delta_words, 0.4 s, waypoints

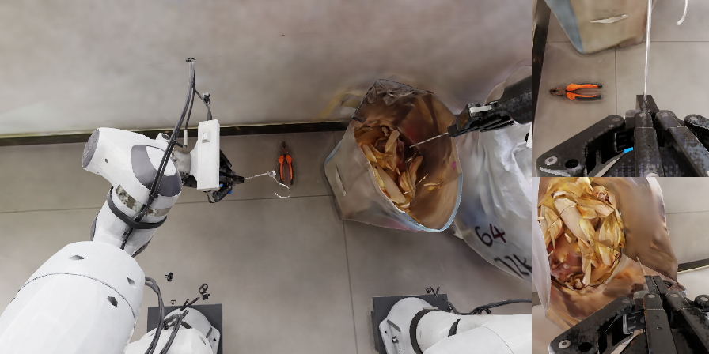R 386 635 265, -41 91 -1, -91 -41 -5, 4. L -68 780 198, 64 77 3, 4 0 -100, 3. Camera 1163, 0 97 26, 100 0 0

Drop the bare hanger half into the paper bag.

R left 1 near 1 tipaway 0 open 30 L right 0 tipaway 0 close 2
